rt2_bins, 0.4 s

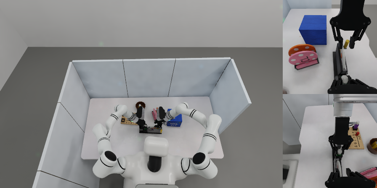R 372 -38 153, 2 50 -87, 100 -4 0, 25. L 381 45 99, -2 -54 -84, -100 4 0, 19. Camera -181 45 1381, 57 3 -82, 2 -100 -2

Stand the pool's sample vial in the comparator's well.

0 128 136 122 85 130 129 172 129 134 126 121 128 128 116
